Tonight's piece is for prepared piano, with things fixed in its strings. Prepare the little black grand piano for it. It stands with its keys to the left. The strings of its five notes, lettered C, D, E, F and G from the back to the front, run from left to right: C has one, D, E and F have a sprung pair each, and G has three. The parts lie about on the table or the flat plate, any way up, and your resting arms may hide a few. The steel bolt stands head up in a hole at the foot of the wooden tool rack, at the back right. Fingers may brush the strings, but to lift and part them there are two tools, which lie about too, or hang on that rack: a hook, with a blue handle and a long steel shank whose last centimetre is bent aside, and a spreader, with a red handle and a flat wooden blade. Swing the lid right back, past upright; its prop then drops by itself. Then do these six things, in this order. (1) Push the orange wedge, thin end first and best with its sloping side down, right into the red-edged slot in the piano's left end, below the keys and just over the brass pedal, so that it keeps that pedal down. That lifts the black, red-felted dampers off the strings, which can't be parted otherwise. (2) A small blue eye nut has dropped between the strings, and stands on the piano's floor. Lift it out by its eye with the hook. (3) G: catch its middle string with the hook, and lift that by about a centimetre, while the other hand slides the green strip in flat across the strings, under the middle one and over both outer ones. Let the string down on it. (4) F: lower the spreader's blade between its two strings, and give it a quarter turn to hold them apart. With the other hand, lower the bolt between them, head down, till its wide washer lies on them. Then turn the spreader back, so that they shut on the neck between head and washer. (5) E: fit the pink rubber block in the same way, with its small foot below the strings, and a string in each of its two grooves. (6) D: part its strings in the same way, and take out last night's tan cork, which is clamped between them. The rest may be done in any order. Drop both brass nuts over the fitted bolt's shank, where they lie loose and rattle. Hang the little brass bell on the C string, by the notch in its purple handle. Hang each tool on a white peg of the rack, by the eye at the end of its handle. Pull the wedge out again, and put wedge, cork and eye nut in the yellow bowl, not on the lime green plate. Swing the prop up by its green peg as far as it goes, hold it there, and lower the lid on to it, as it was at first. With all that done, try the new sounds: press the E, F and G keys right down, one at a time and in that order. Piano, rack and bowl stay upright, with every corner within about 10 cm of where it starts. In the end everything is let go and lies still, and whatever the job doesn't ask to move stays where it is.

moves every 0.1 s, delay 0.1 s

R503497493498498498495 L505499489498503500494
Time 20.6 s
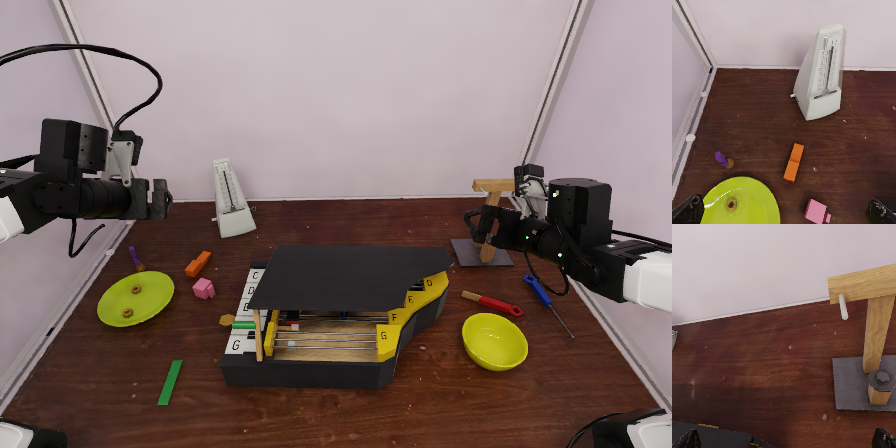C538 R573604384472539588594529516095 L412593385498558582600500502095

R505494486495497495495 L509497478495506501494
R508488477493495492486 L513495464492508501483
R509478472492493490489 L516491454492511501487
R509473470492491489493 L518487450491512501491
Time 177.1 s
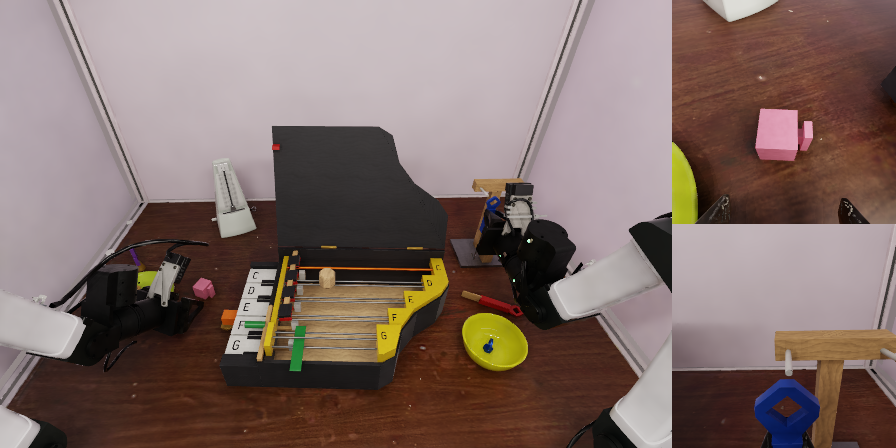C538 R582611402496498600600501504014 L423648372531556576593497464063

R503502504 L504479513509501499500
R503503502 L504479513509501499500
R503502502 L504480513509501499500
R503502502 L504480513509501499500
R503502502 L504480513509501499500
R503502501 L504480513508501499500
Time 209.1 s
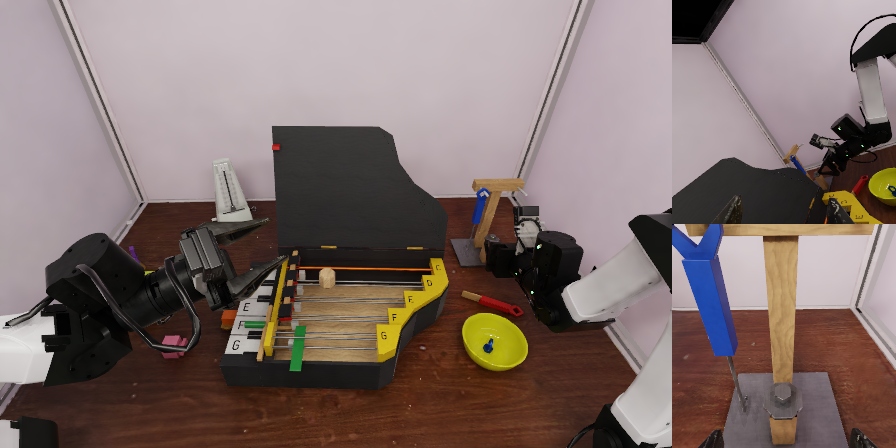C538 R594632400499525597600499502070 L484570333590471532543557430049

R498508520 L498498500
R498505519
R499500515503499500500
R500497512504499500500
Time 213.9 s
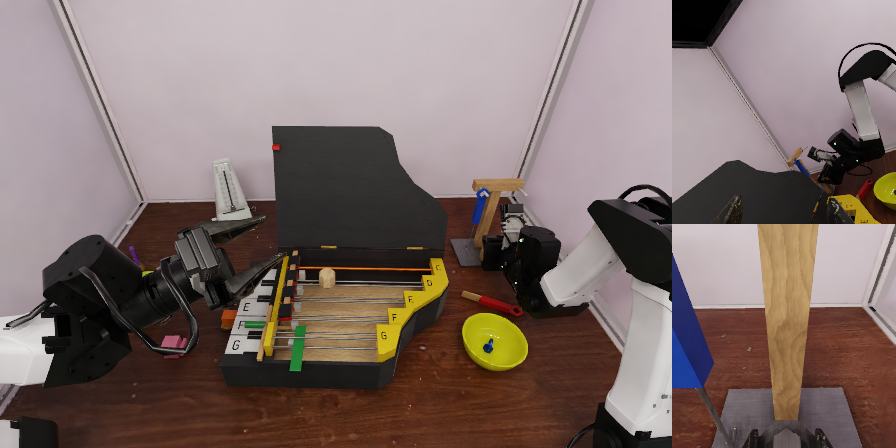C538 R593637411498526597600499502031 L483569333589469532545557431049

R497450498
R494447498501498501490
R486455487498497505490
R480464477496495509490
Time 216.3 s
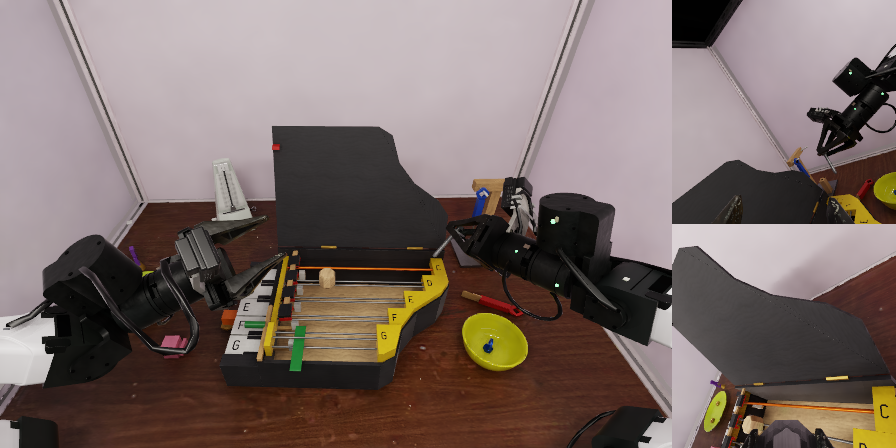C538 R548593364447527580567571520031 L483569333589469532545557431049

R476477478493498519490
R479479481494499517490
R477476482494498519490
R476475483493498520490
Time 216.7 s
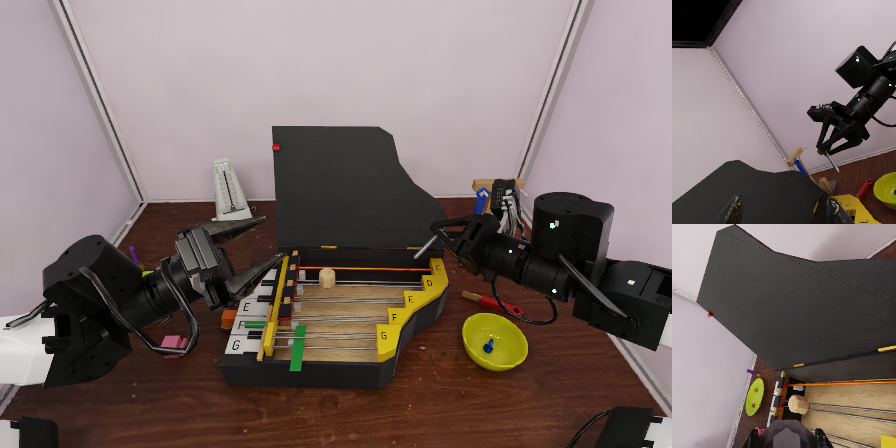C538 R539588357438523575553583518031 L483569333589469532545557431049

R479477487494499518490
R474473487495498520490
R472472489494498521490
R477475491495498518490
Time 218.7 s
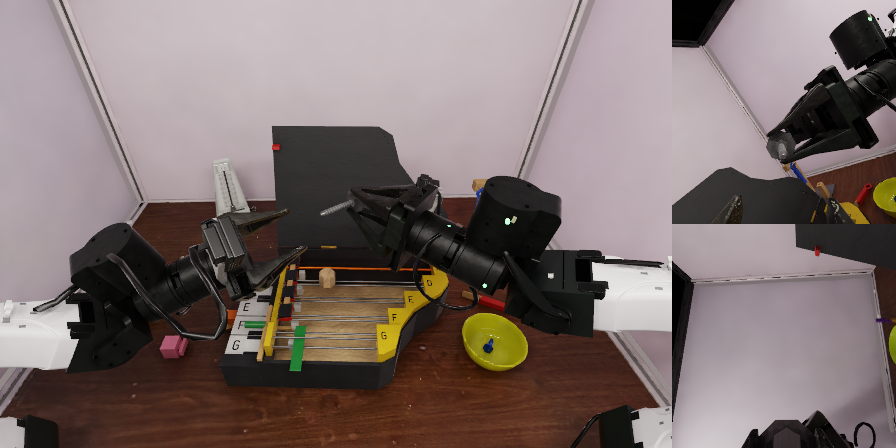C538 R506564346420490560489599501031 L491568335591470530542557430049

R498489497499500506490 L506493506500497499500
R501494497499500503490 L505493506500497499500
R503498498499501501490 L505494506500497499500
R503502498500501500490 L506495506
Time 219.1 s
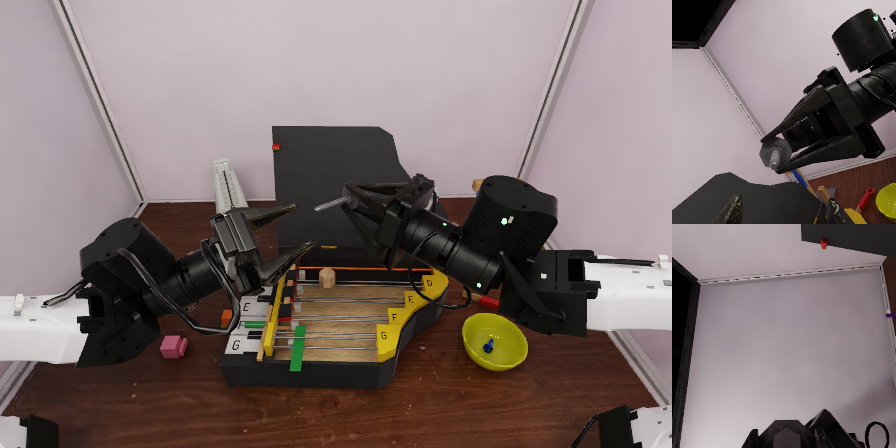C538 R505563346420489559486599500031 L493566336590470531543557430049

R503502498 L504497505
R503502498 L502497505
R503502498 L499497504
R503502498 L499497504
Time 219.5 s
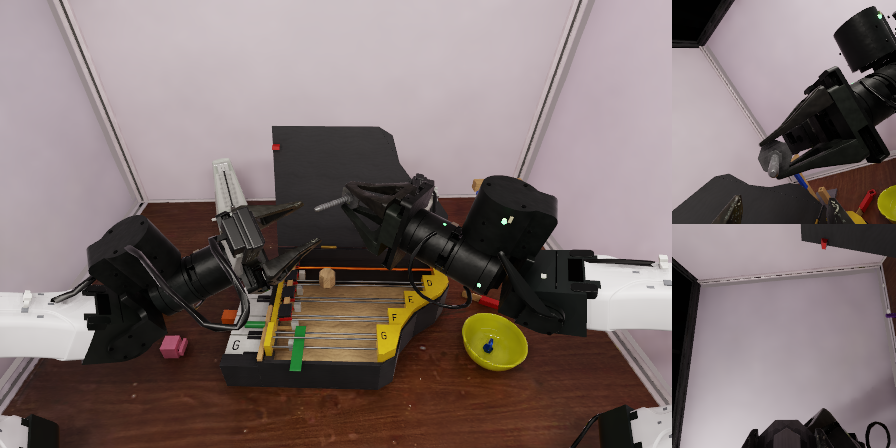C538 R505563346420489559486599500031 L494566336590470531543557430049

R503502498 L499497504
R503501497 L499497504
R502500497 L499497504
R502497497 L499497504
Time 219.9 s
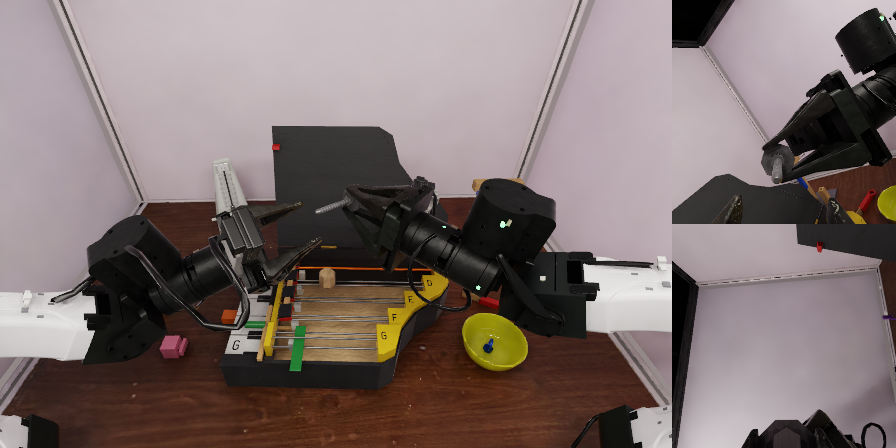C538 R505564346421490560487599499031 L494566336590470531543557430049

R502496498 L499497503
R502496498 L499498503
R502496498
R502496498
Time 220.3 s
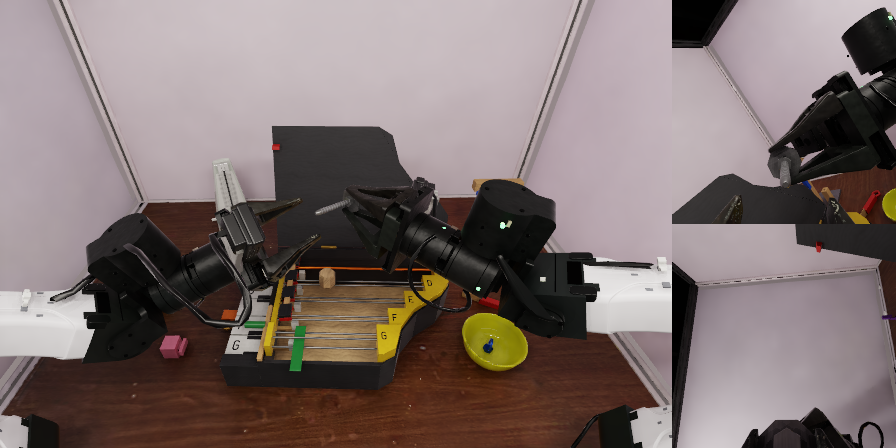C538 R505564346421490560487599499031 L494566337589469533545557431049

R502496498
R502496498
R501498498
hold
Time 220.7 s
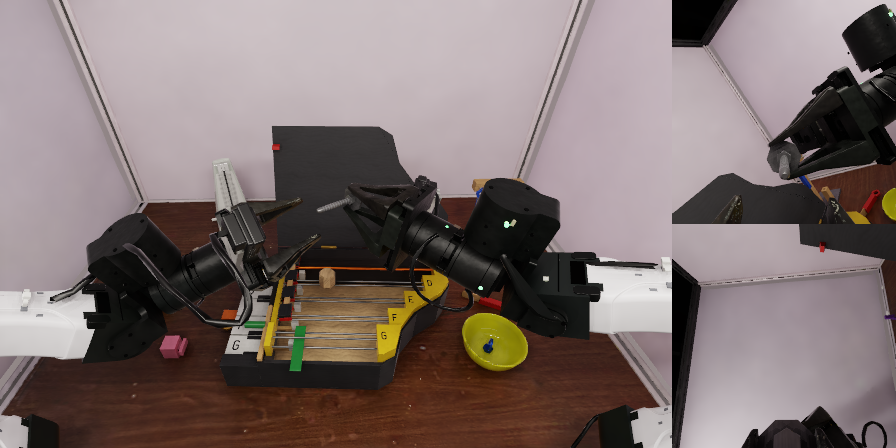C538 R506563346421488560486599500031 L494566337589470533545557431049

hold
R499502500
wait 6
L503499500
L506498502
L512495504
L516496505
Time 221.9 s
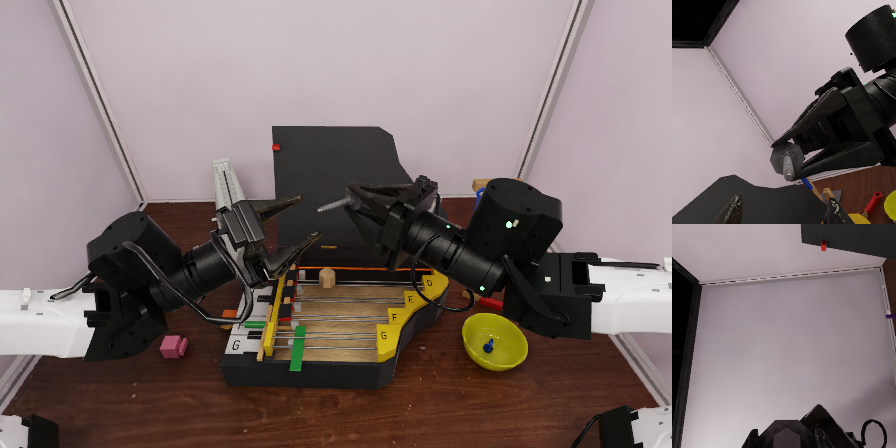C538 R506563345421488560486599500031 L495564338589469533546557432049

L515499504
L514501502500500501500
L512501501
L512500501
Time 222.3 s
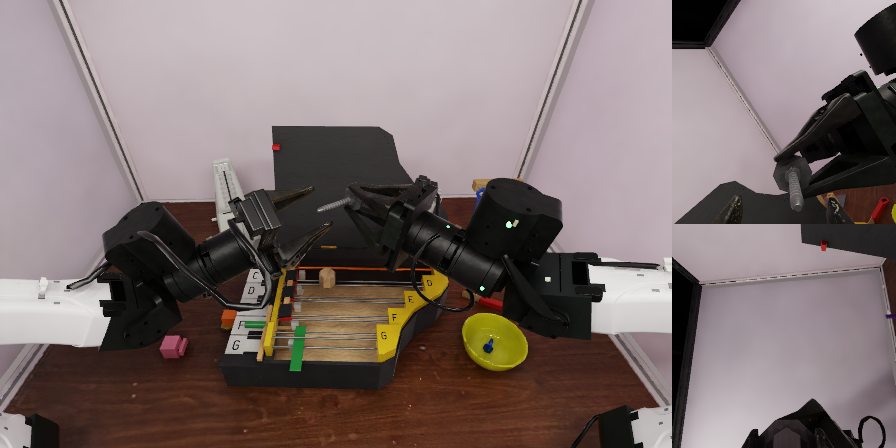C538 R506563345421488560486599500031 L499563340589469534546557432049

L512500500
L509501499
L510502499
L510502500
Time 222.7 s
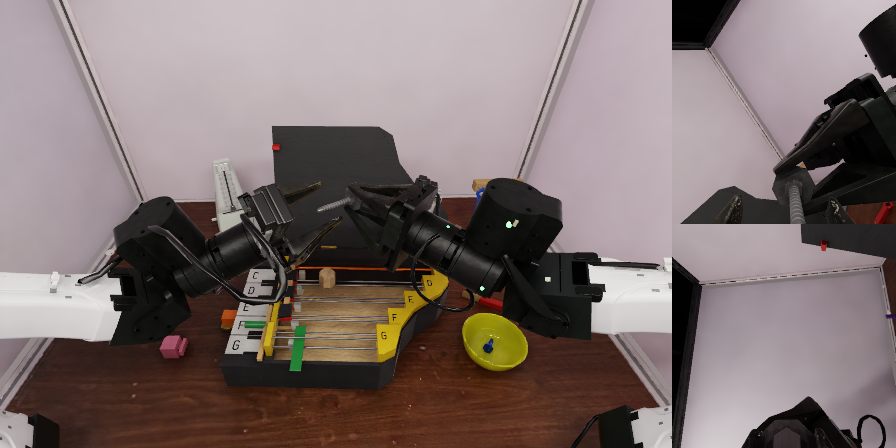C538 R506563345421488560486599500031 L501562341589468534546557432049

L509501500
L507502498
L505503497
L504504497
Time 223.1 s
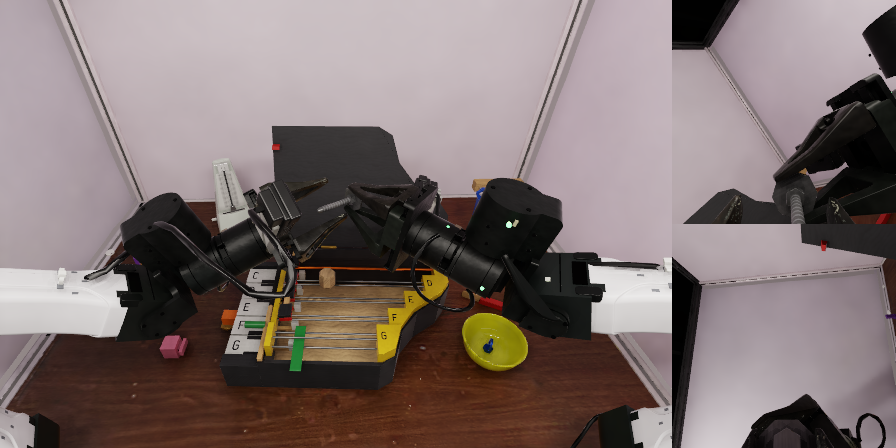C538 R506563345421488560486599500031 L502561342589468534546557432049

L504504497
L503503497
L503503497
L503503497
L503503497
L503503497
L503503497
L503503498
L502503500
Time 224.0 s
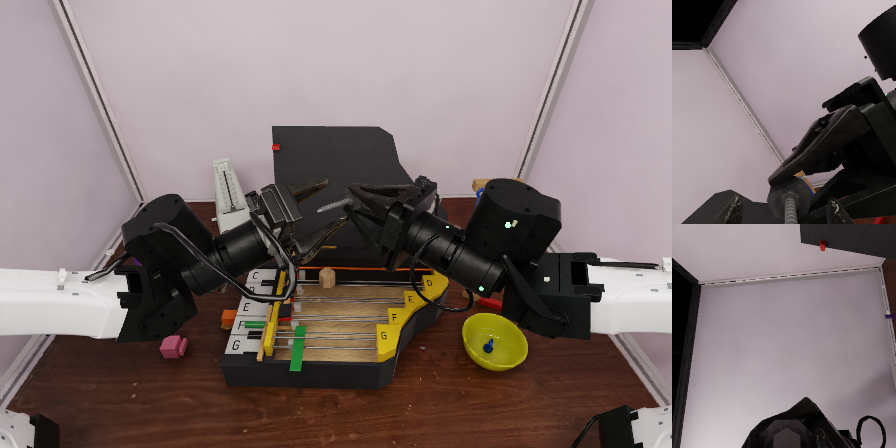C538 R506563345421489560486599500031 L503562341589469533545557432049

L501502500
hold
hold
hold
L500501500500499500460
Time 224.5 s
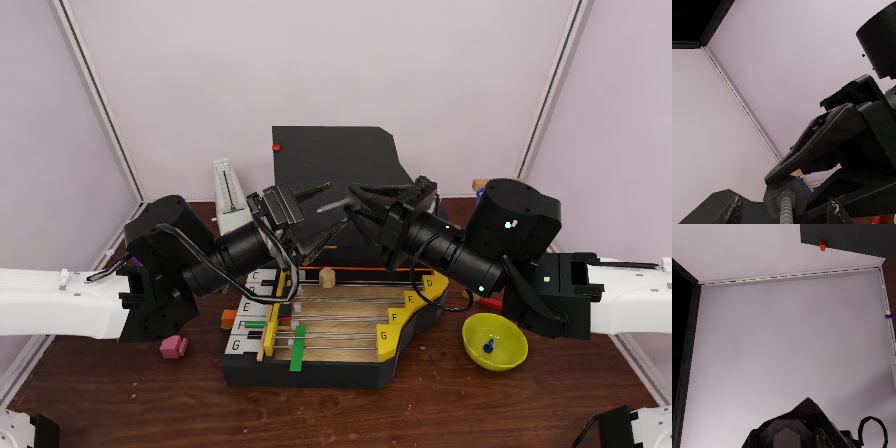C538 R506563345421489560486599500031 L503562341589469533545557432049

L500500500500499500460
L500500500500499500465
L500500500500500500491
L499500501500500500495
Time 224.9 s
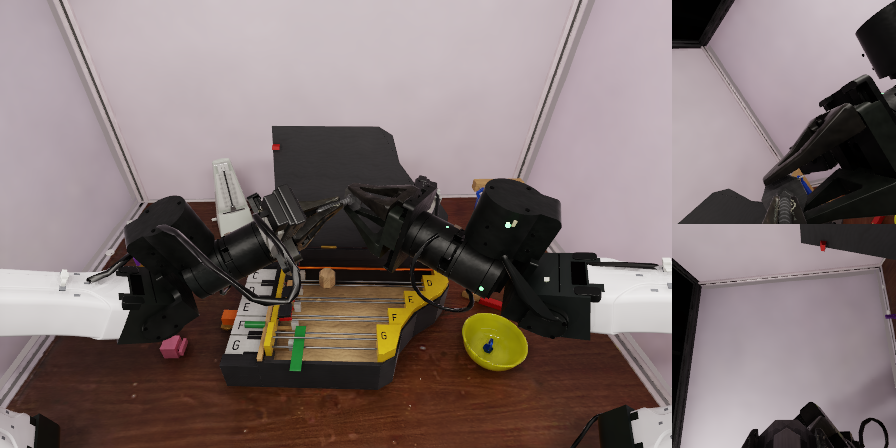C538 R506563345421489560486599500031 L503562341589469534546558432006

L499500501500500500495
L499500501500500500495
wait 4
R500500500500500499518
R500500500499500499518
R500500500500500499518
hold
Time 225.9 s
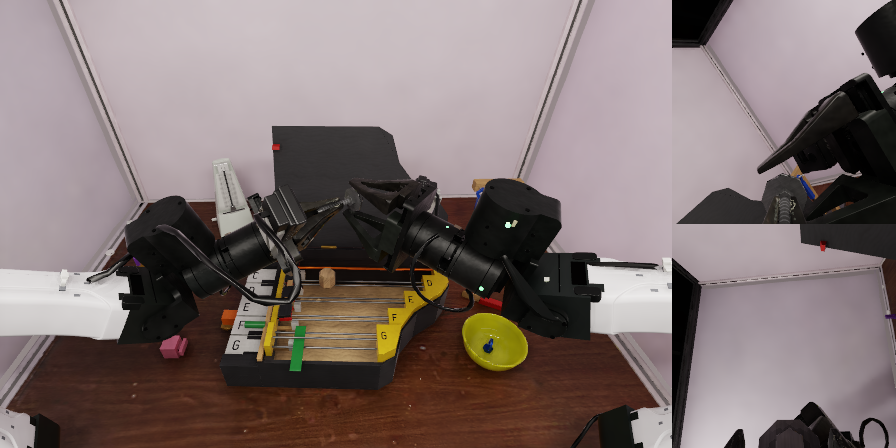C538 R506563345421489560486599500048 L503563341589470534545558432006

hold
L500498499
L500498499
R506501496 L500498499
R512502491 L500498499
R524504482
R534505475
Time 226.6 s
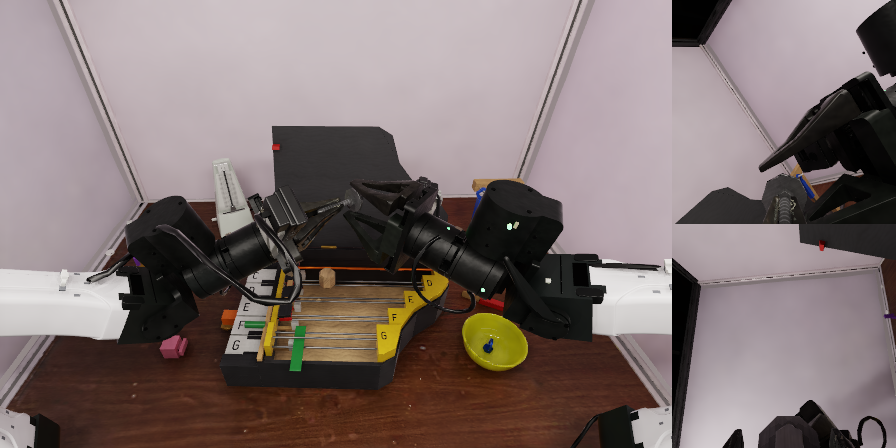C538 R508564344420489559487599500048 L503563341589470534545558432006

R530502481
R531504499495503499500
R531512517489505497500
R529521523487506495500
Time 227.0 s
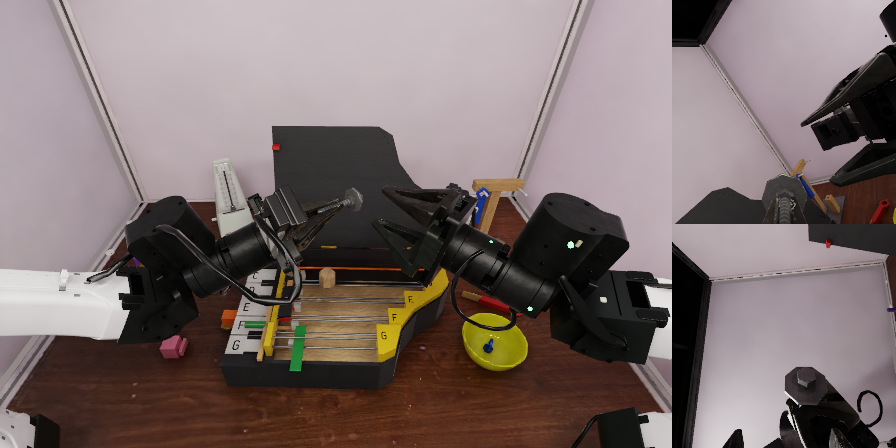C538 R518563341422489561485599499048 L503563341589470534545558432006

R532524529483506496500
R529525527480505496500
R523525524480503496500
R525525524478504497500
